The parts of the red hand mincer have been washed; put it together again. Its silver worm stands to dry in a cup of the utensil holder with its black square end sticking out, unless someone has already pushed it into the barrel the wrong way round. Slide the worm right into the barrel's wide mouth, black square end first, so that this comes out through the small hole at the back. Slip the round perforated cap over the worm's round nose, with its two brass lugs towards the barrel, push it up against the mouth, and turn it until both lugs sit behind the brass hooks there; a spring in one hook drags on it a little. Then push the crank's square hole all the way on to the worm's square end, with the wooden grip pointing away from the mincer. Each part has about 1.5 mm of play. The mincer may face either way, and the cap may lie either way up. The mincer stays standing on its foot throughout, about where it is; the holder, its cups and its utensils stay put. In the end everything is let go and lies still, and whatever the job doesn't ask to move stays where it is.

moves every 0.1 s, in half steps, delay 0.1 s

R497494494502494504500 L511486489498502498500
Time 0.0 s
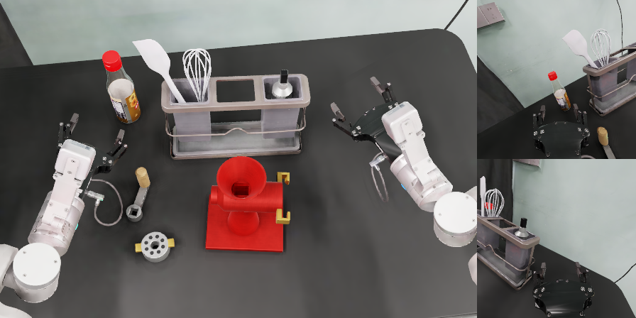C561 R552678378456507589584468544070e613656248 L445682365517511598593531480070e421656223

R495486489501488508500 L522472481497504496500
R500484486501486510500 L536456472497506496467
R500480486503484510500 L542452467495506495467
R499484488501488508500 L538458472497506496477
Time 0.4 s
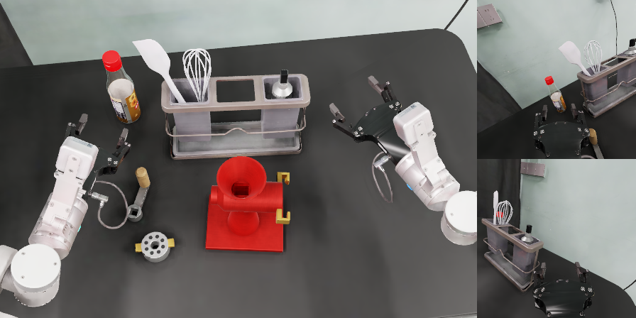C561 R551674376447503585581472551070e614655247 L450676361520514597593528477052e419655220

R499482488501488508464 L539458474497506496493
R494478483501484510464 L543456473495504495500
R498480486501486510476 L545452473497504496500
R498478486501486510493 L549454474497506496500
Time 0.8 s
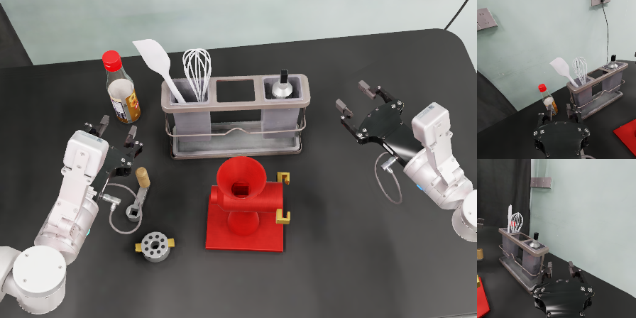C561 R549671372439498579577478560039e616654247 L459668356523516596593524473037e418654217

R496476485501484510500 L553456474495506495500
R497476488503486508500 L553456478495506495500
R499476488503486508500 L556458483497506496500
R498476486501484508500 L562458485497506494500
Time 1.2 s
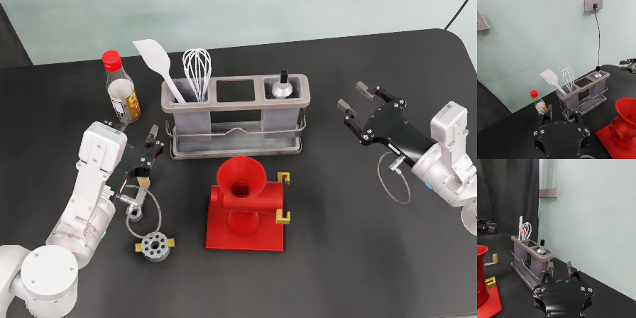C561 R548666369430493571571482568035e617653248 L468660351527520594593520469037e418654216

R499476490501486508500 L564462485497506494500
R497474490501486508500 L566466490497504496500
R495474487499484510500 L571470494495504495500
R499474488501486508500 L571470498495506493500
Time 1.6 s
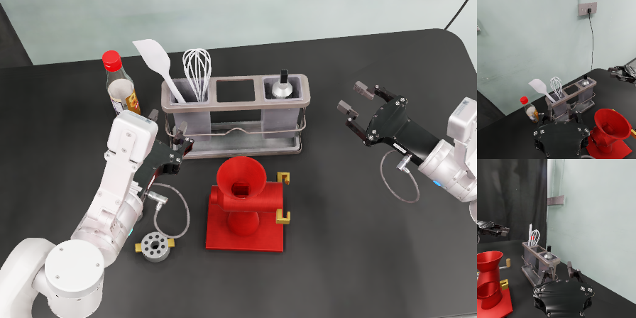C561 R546662365423488563564487576035e618652249 L480654349530523593593516466037e422657220

R499474488501486508500 L572476507497506494500
R497474488501484508500 L573484513497506494500
R497476490501484508500 L571490514495506495500
R497474490499484508500 L566500524495506495500
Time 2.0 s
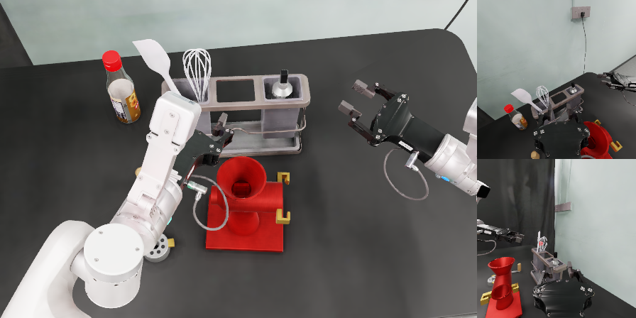C561 R545657362417483553555491583035e618651251 L494650350535525590592511462037e430660227

R495474487499484508500 L567506532495506493500
R495474489499486506500 L561512531495504495500
R497478492499486506500 L553516532495504495500
R497480492499486506500 L542518533494504497500
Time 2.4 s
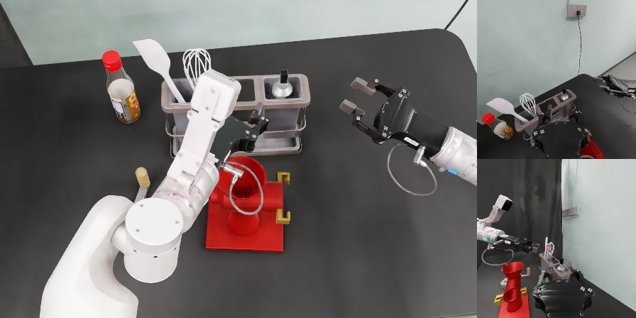C561 R544652359412479543545494589035e618650254 L506652356539527588591506458037e438661236

R497484494499488506500 L535516528496504498500
R495486493500490504500 L530512522496504498500
R496492498500494502500 L520510515
R498492498500494504500 L514508514
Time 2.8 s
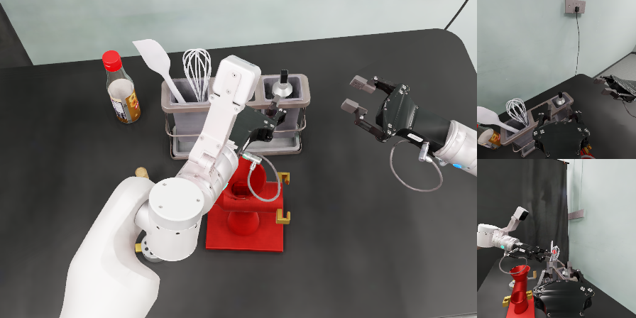C561 R544649357410476536538496592035e617649257 L512655361541529587590504456037e443661241

R498494498500494504500 L514508514498502498500
R498494498500494502500 L513508512
R498494498 L511506509498502498500
R498492498500496502500 L511506509
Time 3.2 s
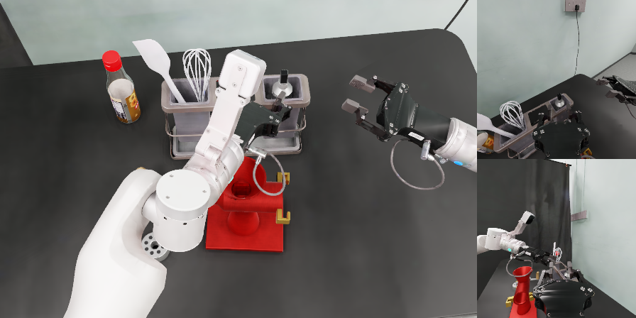C561 R544648357409475533535496594035e616649258 L514657364542530586590502456037e444660243

R498492498500494504500 L511506511498502498500
R498494500e505488513 L511504509
Re507488509 L507502505
L506500501
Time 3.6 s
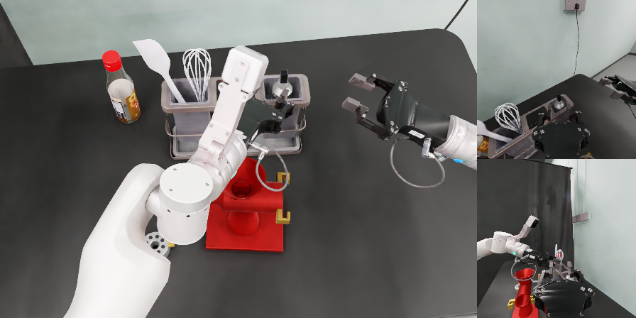C561 R543647356409473530532498595035e616649259 L515658366543530585589501455037e446660245

L504500498
L504500498
hold
hold
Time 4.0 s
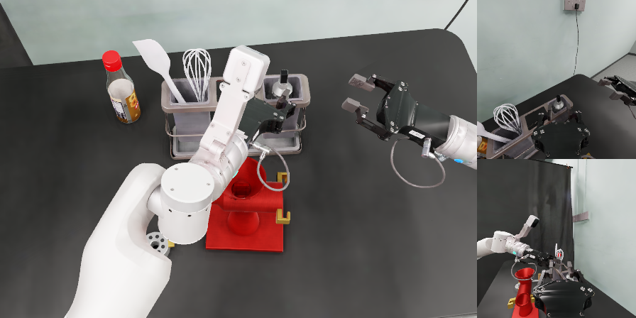C561 R543647356408474530532497595035e616648260 L516658366543530585589501455037e446660245

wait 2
L510508519
L518514538
L523518547
L523516547
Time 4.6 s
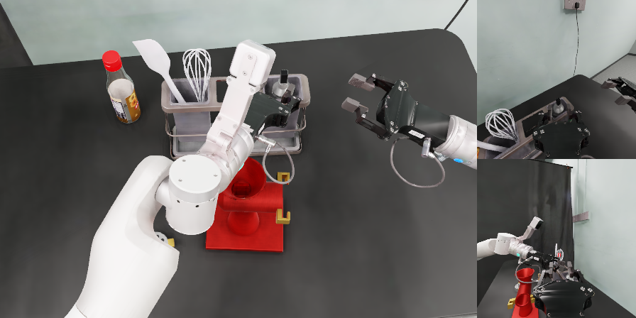C561 R543647356408473530532497595035e616648260 L518660370543530585589500455037e448659248

L518512536
L511508525
Re507490505 L505504513500500500463
Re507490505 L502502504500500500463e493494507
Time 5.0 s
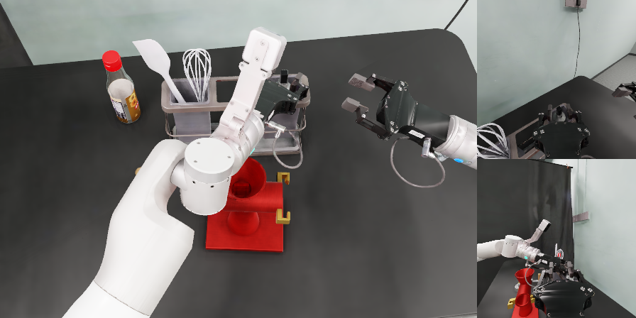C561 R543646356409473530532497595035e617648260 L522662377543530585589500455030e452656253

L500500500500500500476e491496505
L496500502500500500487
L496500502500500500487
L496500502500500500487
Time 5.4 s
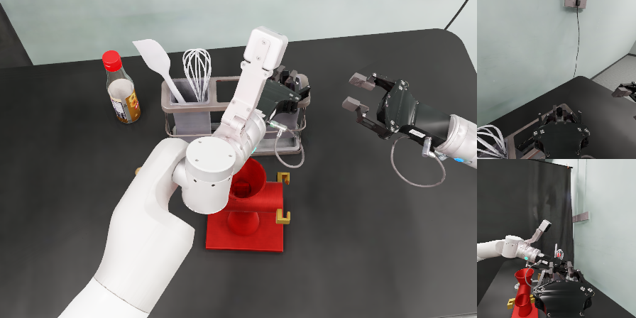C561 R543646356408473530532497595035e617647260 L522662377544530585589500454013e451656254

L496486502
L496470502
L498442502
L500424502
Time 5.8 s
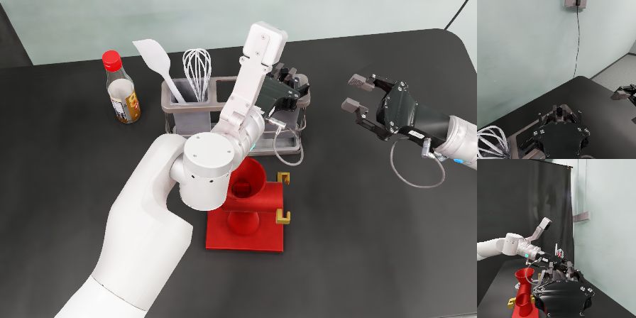C561 R543647356408474530532497595035e618647260 L522660377543531584589500454013e451655255

L502444502
L504442500
L502434498e493482523
Re507490505 L502426500e491478527
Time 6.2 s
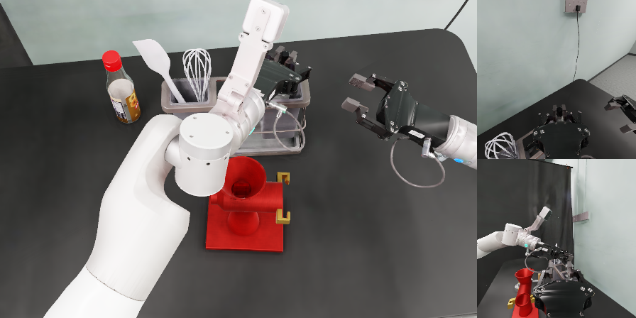C561 R543647356408473530532497595035e618647260 L521649377543531584589500454013e451653258

Re507488507 L500428502
L500430500
L502428500
R496500498 L498444496501500488490
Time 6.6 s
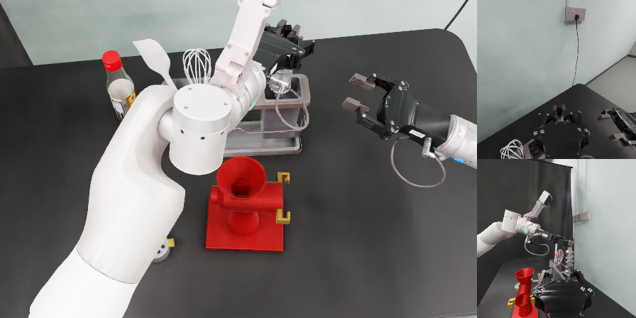C561 R543646356408473530532497595035e619646261 L521636377543531585589500454013e451650262

R494502497 L489456489498502480490
R491502495 L478468483498502470490e478512481
R487504492 L472476479496504463490e473518471
R483506492 L464484480494504463490
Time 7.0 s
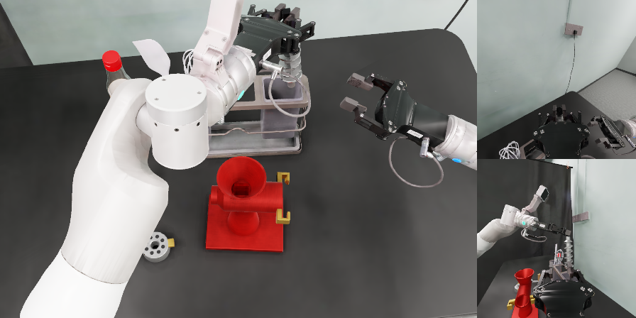C561 R542646356409473530532497595035e618646261 L519627374550524583587484453013e450651261

R483506492 L466482478493504461490
R483504494 L466480478493504461490
R484502496 L470482480494506465490
R488500499e503492508 L477488487497504477490e488508482
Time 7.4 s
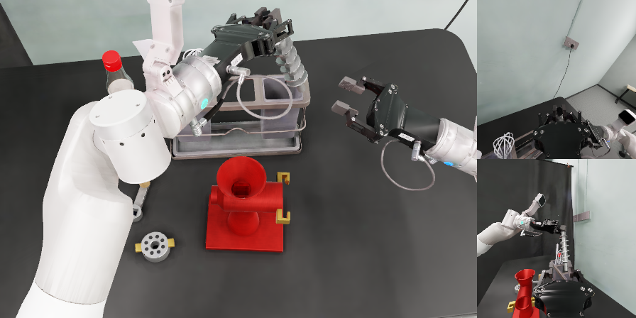C561 R539647355408474530532497595035e618646260 L513624370558514580577459451013e448655254

R490500499e503490510 L481490492496504481490e487504488
R492498501 L485488490494504481490
R494496501 L485488492496504483490
R494496501 L491488493496504483490
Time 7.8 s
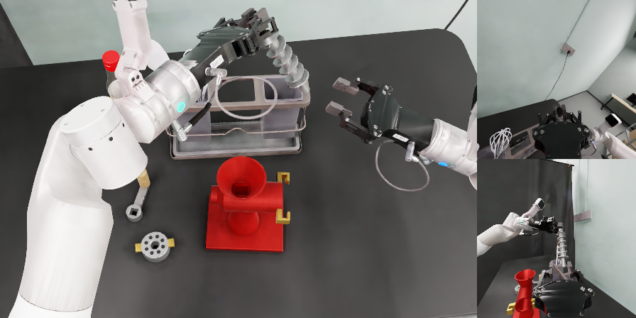C561 R538647355408474530532497595035e618646261 L510622368562508578569447450013e447657251

R494498499 L495492495497502488490
R494498499500498500500 L495492493497504488490
R494498499 L493488491496506483490e493502495
R494500499 L491490495494506483490
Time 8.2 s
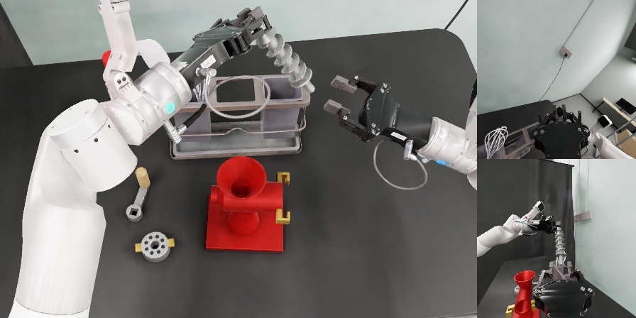C561 R537647355408473530532497595035e618646261 L508620366565504576562440450013e447658250

R496502500 L492496499497502492490
hold
hold
hold
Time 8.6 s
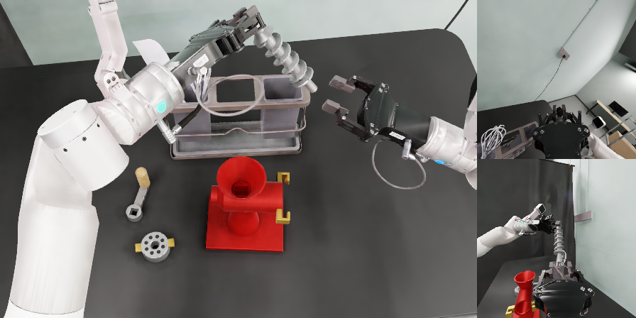C561 R536647355408473530531497595035e618646262 L507620366566502575558436450013e447658250

hold
hold
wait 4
R485496506
R469492510
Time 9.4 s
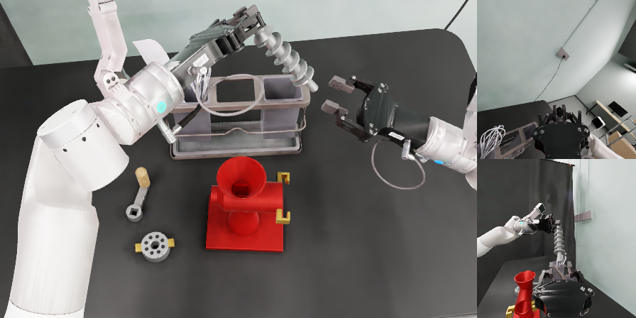C561 R536647356408474530532497595035e617646262 L507619366566501575558435450013e447658250

R459490509
R457488509
R467490506
R475492503
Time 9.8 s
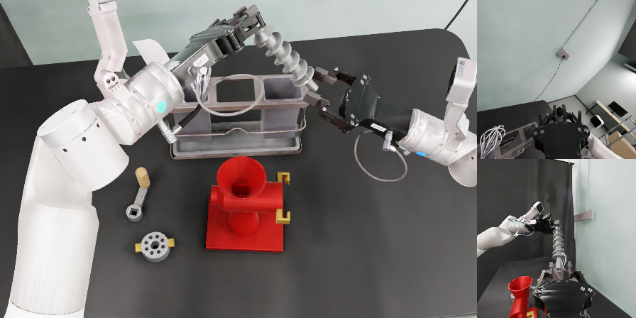C561 R529645358408474530532497595035e615646265 L507619366566501575558435450013e447658250

R488496501500500502466
R494498499498500502466
R496500498498498500479
R498502498500498500489
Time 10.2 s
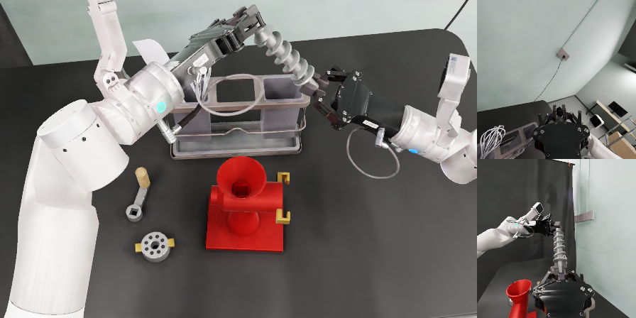C561 R527644359409473530532498595012e614646266 L507619366566501575558435450013e447658250

R498502500500500500489
R498502500500500500489
L500500500500500500524
L500502500500500500524
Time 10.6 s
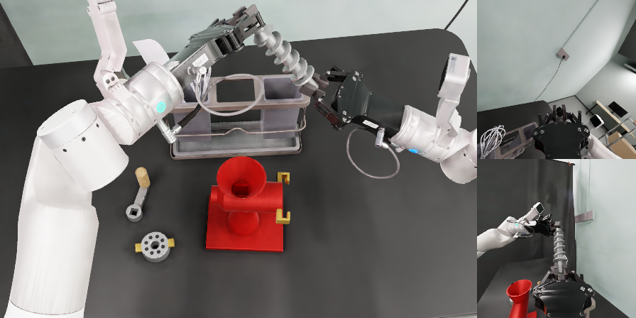C561 R527644359408473530532498595012e613646266 L507619366566501575558435450015e447658250

L500502500500500500520
L500502500500500500505
hold
hold
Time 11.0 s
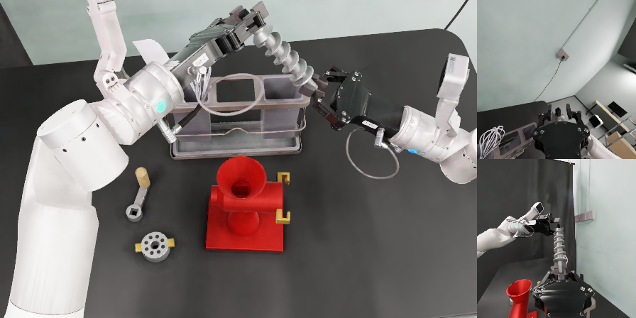C561 R527644359408473530532498595012e614646266 L507619366566501575557435450036e446658249

hold
R509512493497496494490 L483508488499502510500
R518526486491492487490 L467512474500506520500
R528534481490488481490 L452522466501508526533e427486483
R529536475490486479490 L450532462503508529534
R526530481492490483490 L458534467501508524523
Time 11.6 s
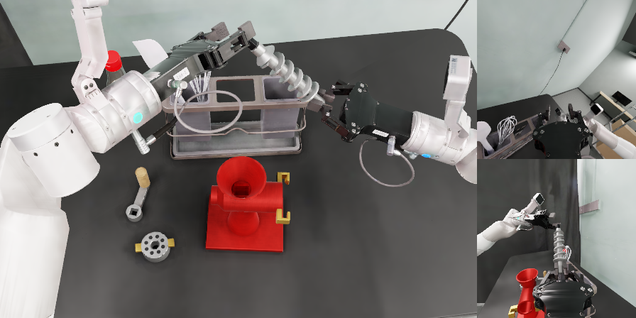C561 R530650355404484524525501597012e617644265 L501623360569510572563444447055e437656247

R526532481492492483490 L462540465499510524506
R529536477492490481490 L460546463501510526500
R531536476492490481490 L458548463501510524500
R531534476490490483490 L460552461499510524500e424462465
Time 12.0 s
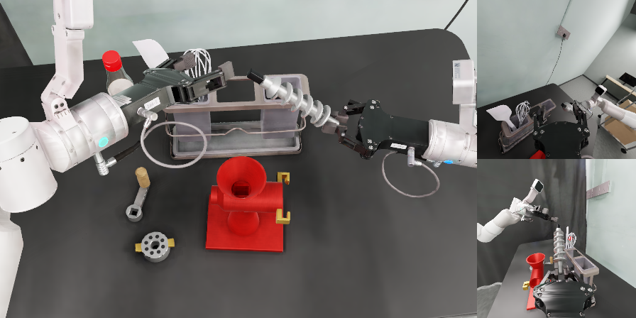C561 R536658350402498518518504598012e622640264 L493631353572522566568456441069e424652242

R533536474490490481490 L460554461501510526500e424456465
R535534476490492481490 L460554461501512526500
R535534476490492481490 L462552461501514524500
R533534474490490481490 L462554461501514524500
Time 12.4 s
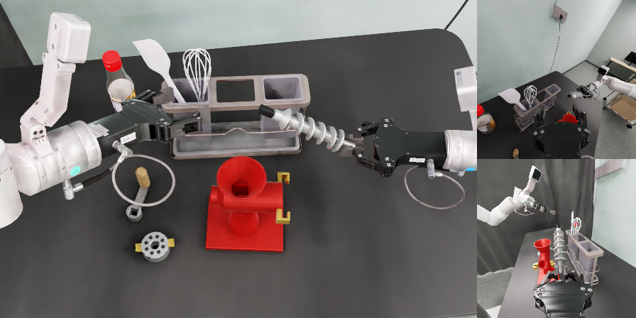C561 R543666345401513511512510599012e625636263 L486641345572533560569468435069e411644235

R531532476490492481490e520468502 L462554461499514524500
R535532476492492481490e522466503 L462554461499514522500
R535532474490492479490 L462552461501514522500
R535532476490492479490 L462554461499514522500
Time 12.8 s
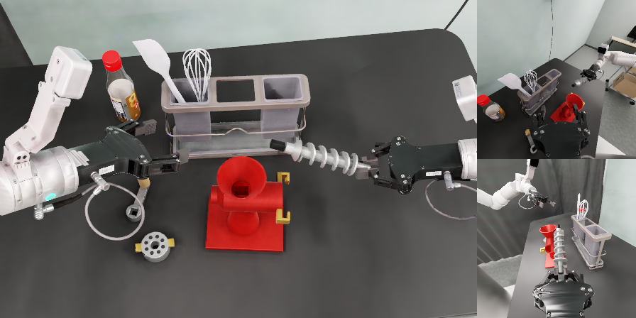C561 R549674339404527503508516598012e629631263 L479651337572545553566480427069e402637230

R533528474492492481490 L463552459499516522500
R531528476490492481490 L463552459500516520500
R531528476490492481490 L460552461500516520500
R518520484494494483490 L464548463500516520500
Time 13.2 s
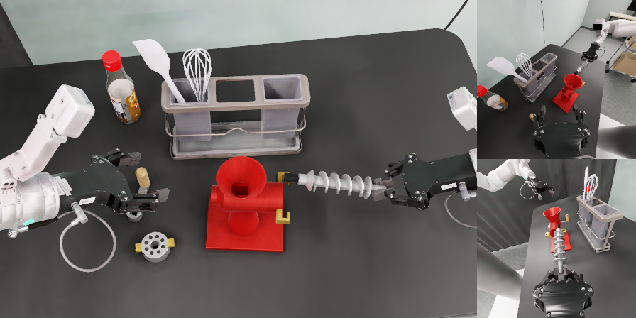C561 R556681333409541495504522597012e631628263 L472661329571555545559490420069e397629225

R509514489496496485490e507476509 L468540468500514518500
R503508490497496490490e505476511 L473530475498512514500
R505506493497496492490 L478524479499510510500
R502504496497498496490 L483516488501506508500
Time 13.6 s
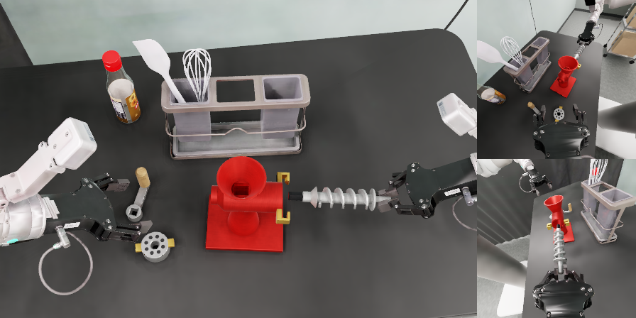C561 R558684331413549490504526597012e632624264 L467669322568563537551495414069e394625223

L485514488501506508500
L490510487499508506500
L491508489499506506500
Re503484504 L489506493501504506500
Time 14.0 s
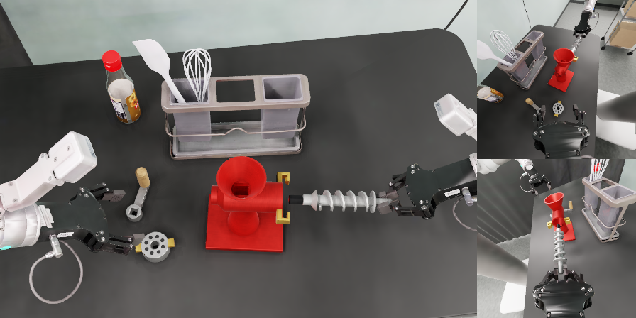C561 R558685330414550489503527596012e632624265 L464672319567566534546498411069e394623222

Re505482507 L489506491502506504500
L491506491500506504500
L491508493499504506500
L494502497
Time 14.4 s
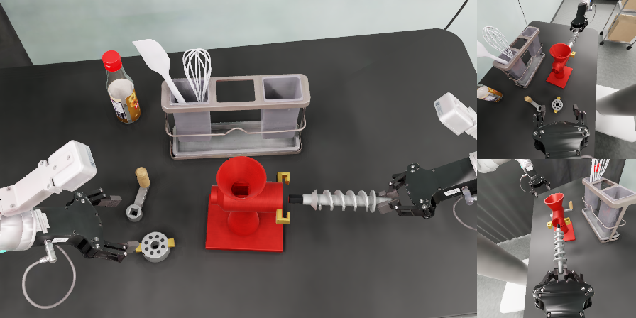C561 R558684330414550489503526596012e632622266 L463674318566568531543500410069e393622222

hold
hold
hold
hold
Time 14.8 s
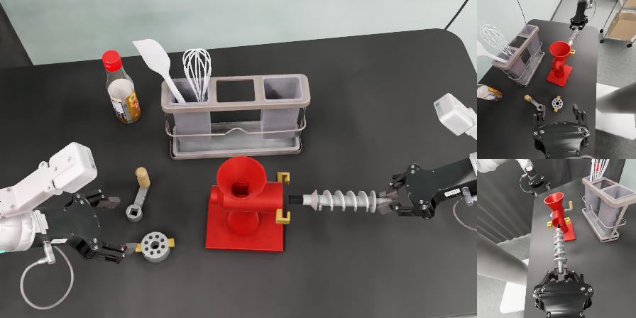C561 R558684330414550489503527596012e632622266 L462674317565569531542500409069e393622221

hold
hold
R486498500500502498490
R474496501
R458494497
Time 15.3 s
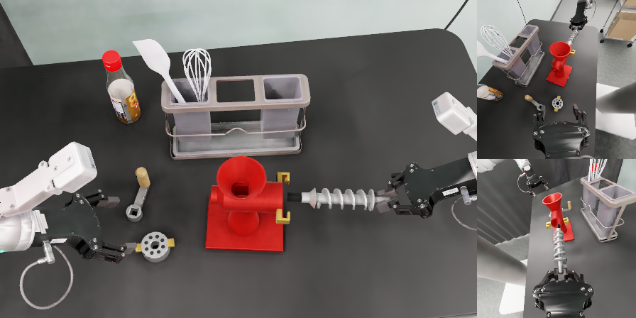C561 R557684331415551490505526596012e632622266 L462674317565569531542500409069e393622221

R452498498
R454498497
R460500497
R470500498
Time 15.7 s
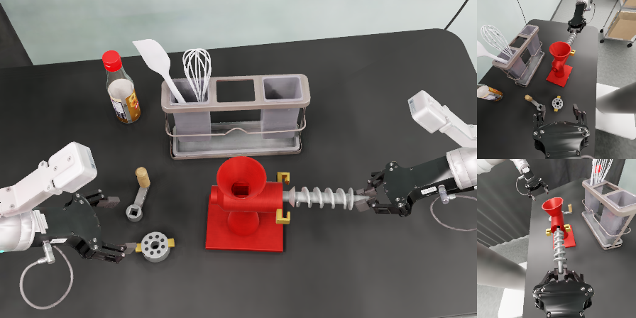C561 R549684331414551491505526596012e631623267 L462674317565569531542500409069e393622221

R478500497
R484498498e499490508
R482498498e499490510
R476498497
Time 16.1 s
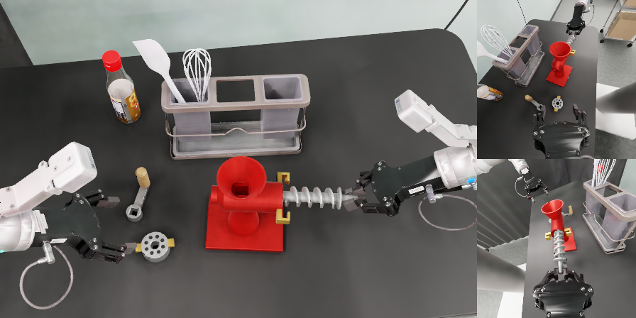C561 R545684331414551490505527596012e630623269 L462674317565569531542500409069e393622221

R468500498
R450500500
R440500499
R440498499
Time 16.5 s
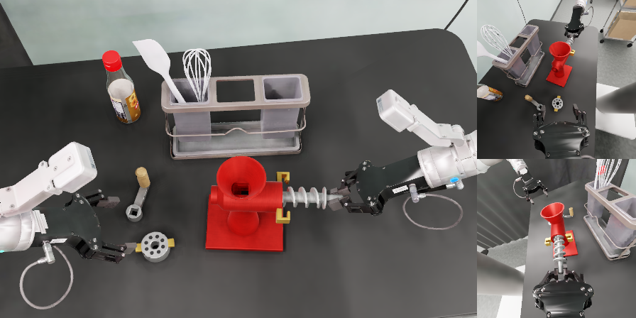C561 R538684332415551490505527596012e628623271 L462674317565569531542500409069e393622221

R450498498
R462500497
R468500498
R474500497
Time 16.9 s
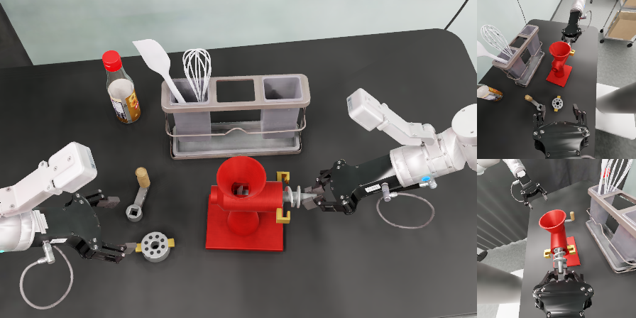C561 R529684332414551490505527596012e625625274 L462674317565569531542500409069e393622221

R476500497
R482500498
R482500498
R482500498
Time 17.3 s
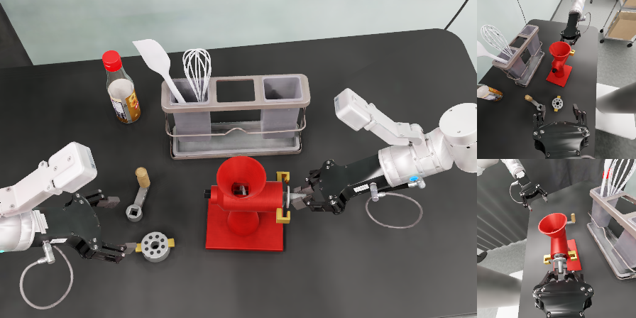C561 R525684332414551490505527596012e623626275 L462674317565569531542500409069e393622221

R484500498
R488500499
R488500499
R492500499
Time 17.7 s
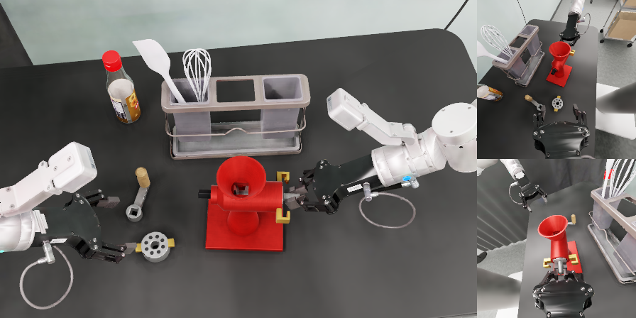C561 R523684332414551490505527596012e622627276 L462674317565569531542500409069e393622221

R496500498
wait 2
R498500498502500500514
R498500498502500500512
R498500498500498500510
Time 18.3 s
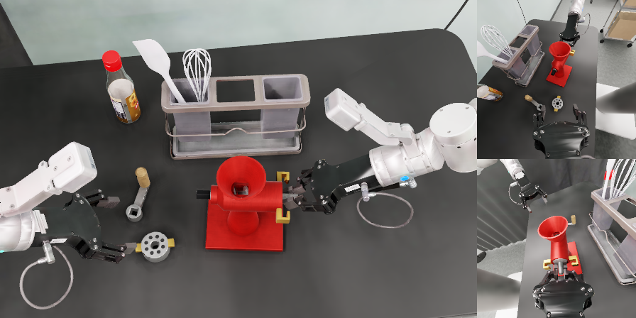C561 R522684332414551491505526596017e622627276 L462674317565569531542500409069e393622221

hold
hold
hold
hold
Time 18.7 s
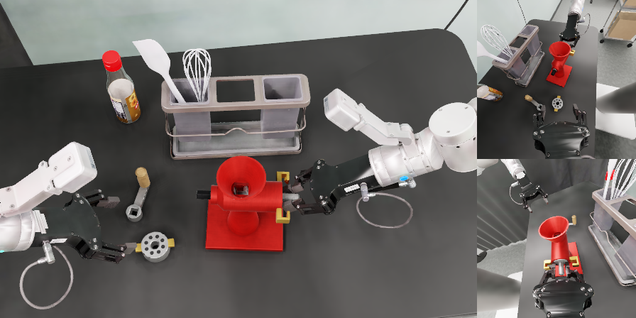C561 R522684332414551490504526596023e622627276 L462674317565569531542500409069e393622222

R510496503499504508500 L500510502
R520492504496510516500 L502518502
R522482505493514523500 L502530502
R513468506492516529500 L500538500
R504466484492516533540 L498542500498500502500
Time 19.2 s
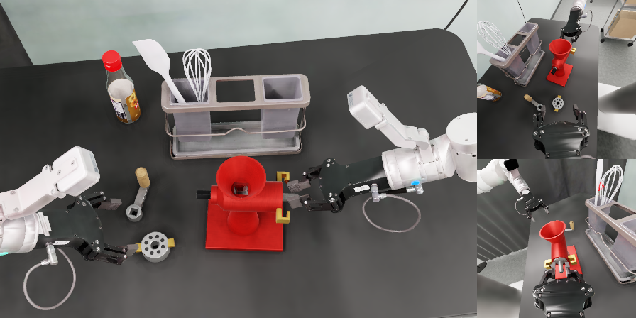C561 R525680333408538495507529595023e625628272 L462677318565569531542501409069e394623222

R498470464492516533540 L498544500
R498478445490514531535 L498544500498500504500
R503480442490514533516 L496546498495500505500
R507484440490512533506 L498544500
